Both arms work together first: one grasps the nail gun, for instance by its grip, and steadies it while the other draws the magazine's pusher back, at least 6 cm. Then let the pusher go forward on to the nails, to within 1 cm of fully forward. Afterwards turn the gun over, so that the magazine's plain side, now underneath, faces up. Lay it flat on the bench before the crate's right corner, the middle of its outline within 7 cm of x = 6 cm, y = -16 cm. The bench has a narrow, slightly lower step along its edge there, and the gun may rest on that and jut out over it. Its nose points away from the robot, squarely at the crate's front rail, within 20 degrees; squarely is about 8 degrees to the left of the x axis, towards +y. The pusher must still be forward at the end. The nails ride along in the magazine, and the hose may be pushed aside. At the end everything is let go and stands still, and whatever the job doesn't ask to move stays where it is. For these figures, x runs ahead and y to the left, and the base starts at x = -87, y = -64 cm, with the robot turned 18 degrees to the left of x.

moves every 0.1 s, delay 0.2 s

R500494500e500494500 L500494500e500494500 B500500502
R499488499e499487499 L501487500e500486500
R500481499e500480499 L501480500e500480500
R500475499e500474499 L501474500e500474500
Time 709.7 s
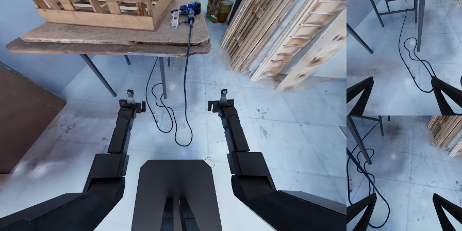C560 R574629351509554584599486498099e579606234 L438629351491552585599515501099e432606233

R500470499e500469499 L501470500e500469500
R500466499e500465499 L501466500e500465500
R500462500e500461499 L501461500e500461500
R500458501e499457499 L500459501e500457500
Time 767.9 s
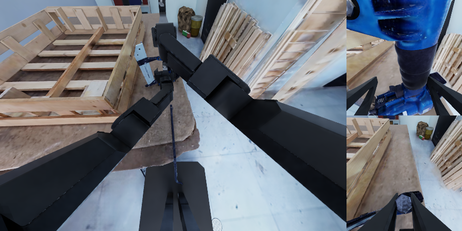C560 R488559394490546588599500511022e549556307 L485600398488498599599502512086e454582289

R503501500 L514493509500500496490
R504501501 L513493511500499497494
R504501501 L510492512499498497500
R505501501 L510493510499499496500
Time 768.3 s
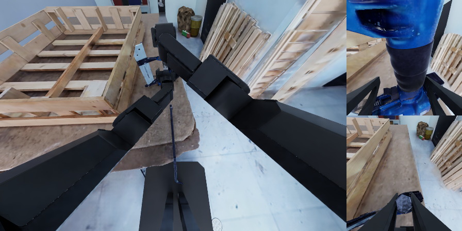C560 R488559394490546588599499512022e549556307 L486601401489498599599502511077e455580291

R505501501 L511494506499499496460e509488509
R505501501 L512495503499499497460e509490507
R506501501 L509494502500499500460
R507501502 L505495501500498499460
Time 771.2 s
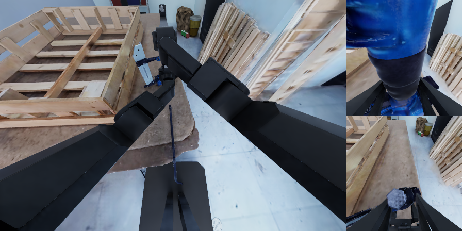C560 R491562392492550586600500509048e551558306 L488600403488500599599499512053e457577294

R500476476504497501500 L505495502
R510489484504496501500e524501499 L505492502
R517500485502494500500e531507495 L505490501
R522503486502494500500 L507488500
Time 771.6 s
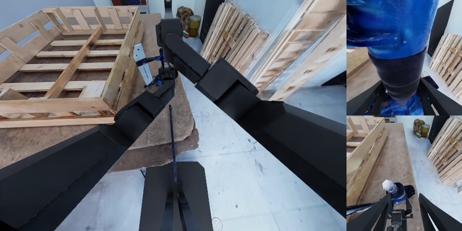C560 R496554385492547588600500509049e559558306 L487600403487500599599499513053e457577294

R522505487501495501500 L508487500
R519504487501494502500 L511483500503502500490e497495504
R525503489502494502500 L511480500504502500490e496494504
R514503491501496501500 L510479502504504501490
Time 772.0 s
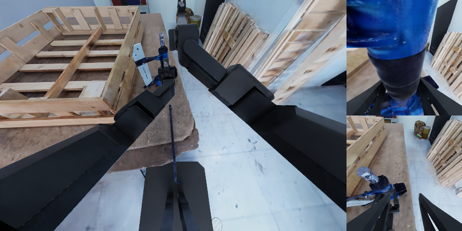C560 R509557383489546588599498513049e572561303 L487600403484503599599499516053e457576294

R513503490501496501500 L508475502504504501490
R513502489502494501500 L507470501505504500490
R527506489501495501500 L507464500506504500490
R518505492500497501500 L504464502507504501490
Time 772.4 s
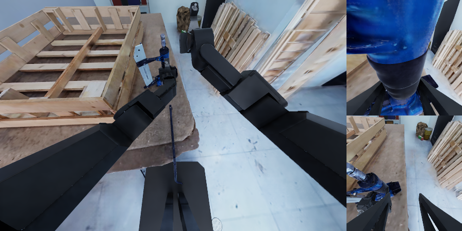C560 R519558382486544588599498517049e582564298 L488600401483506598599499517053e457576294

R511502491501496501500 L504459503509504501490
R506500490502494502500 L505455504509504501490
R515504491501496501500 L506452504510504501490
R513505493500497501500 L506450505511504501490
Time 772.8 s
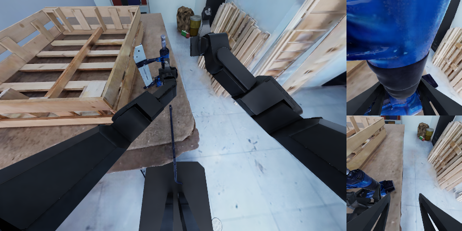C560 R529561381484544588598498519049e592565293 L488600399483510598599499517053e455577293

R504501492501496501500e507508489 L507448506512505501490
R497500492501496501500e503508492 L508448508512505501490
R494501493500497502500 L508444508512505501490
R491498494500497501500 L509441507512504500490
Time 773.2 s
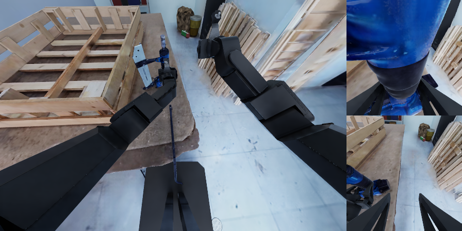C560 R536563380483544588598499520049e597567289 L487600398483511598599500517053e453578292

R490497495501497501500 L508439507514504500490
R489498495501497501500 L510436508514505500490e488484511
R489498494 L511433509514505500490e488483513
R489499494 L511430511515506500490
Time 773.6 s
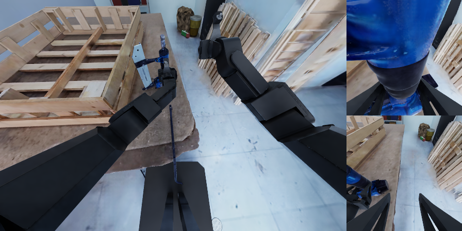C560 R537562380483544588598498520049e598567289 L486600396482513598598501518053e452578292

R491499496 L511431512515505500490
R493500497 L511432512515505500490
R494500498 L511434513515505500490
R495500499 L511434513516505500490
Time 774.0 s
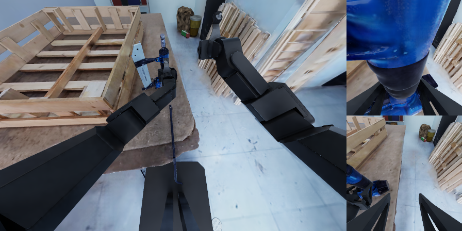C560 R536562379481543588598499521049e598568288 L487599396483514598598501517053e450578293

R496500499 L510434513516505500490
R496499499 L510435513515505500490
R497500499 L509442512513504499490
R498499500 L509460507509503499490
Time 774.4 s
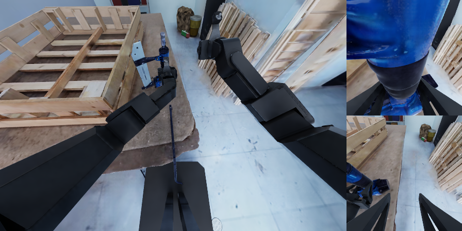C560 R535562379481543588598499522049e597568288 L487593397484508598599501516053e450577293

L507481501504503499490
L503494499
L500497499
L499498500
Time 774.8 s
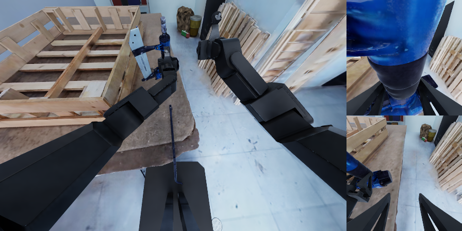C560 R535562379480543588598499522049e597568288 L489583399487501599599499513053e449574295

hold
hold
hold
hold
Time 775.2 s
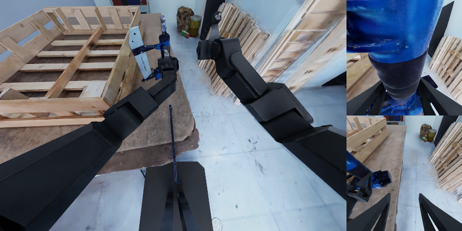C560 R535562379480543588598499522049e597568288 L489583399487501599599499513052e449574295

L500498500
hold
hold
hold
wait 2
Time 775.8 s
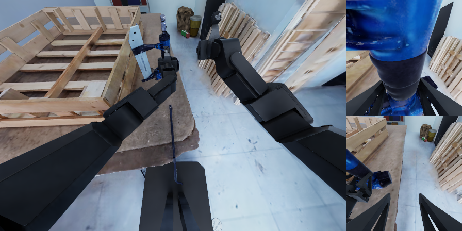C560 R535562379480543588598499522049e597568288 L489583399487501599599499513052e449574295

hold
hold
hold
hold
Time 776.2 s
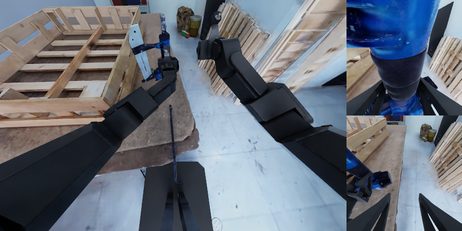C560 R535562379480543588598499522049e597568288 L489583399487501599599499513052e448575294

L501499485
L502499470500502500490
L504500475501504500490
L506502474499507500490
L506499469499509500490
L506495461501511500490
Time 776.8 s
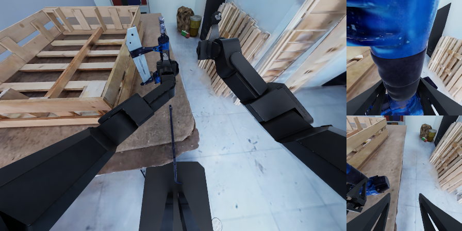C560 R535562379480543588598499522049e597568288 L489584390491503600600499509052e441579290

L503497461499510499490
L501498461499510499490
L499497460500511499490
L499497474500507500490
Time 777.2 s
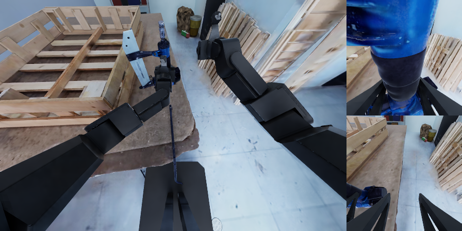C560 R535562379480543588598499522049e597568288 L490583376505503600600499495052e430582284

L496498474499506500490e482507480
L496498470499507499490e479508476
L492499461498508497490
L491501474498505499490
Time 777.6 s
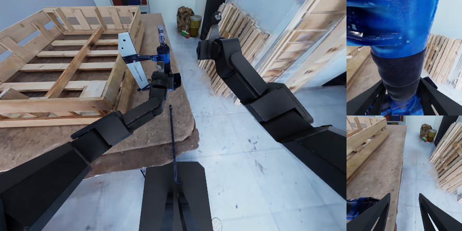C560 R535562379480543588598499522049e597568288 L491582364518502598598501482052e421583277

L492500474498506499490
L494499470498508498490
L494500460497510498490
L495503471497506498490
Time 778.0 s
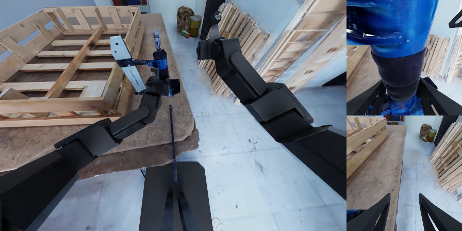C560 R535562379480543588598499522049e597568288 L488582353529503596596501471052e411583270

L494503472497506499490
L494501469498507498490
L492499461498509498490e475496468
L493502471497505499490e484499475
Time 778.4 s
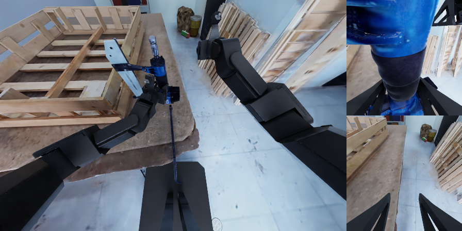C560 R535562379480543588598499522049e597568289 L487582340540505592592501460052e403581262

L492502473497505498490
L491499470498506499490
L489498462498508499490
L493501471497505499490
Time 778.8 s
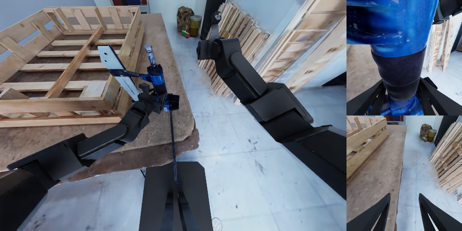C560 R535562379480543588598499522049e597568289 L486582328550506586586501450052e395578255

L496503471496506499490
L496502467496508498490
L493502459496509499490
L493504470496505500490e486490477
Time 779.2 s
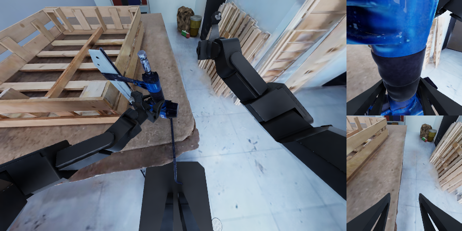C560 R535562379480543588598499522049e597568289 L484581317560506580580501440052e387572248

L493504471496506500490e486488477
L491501469498507499490
L485498463498508500490
L488500475497504500490
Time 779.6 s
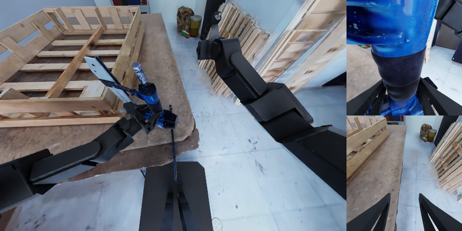C560 R535562379480543588598499522049e597568289 L483582304569508572572501431052e380565242

L487503475496504500490
L486502469496507498490
L482505462494509500490
L484508473494505502490
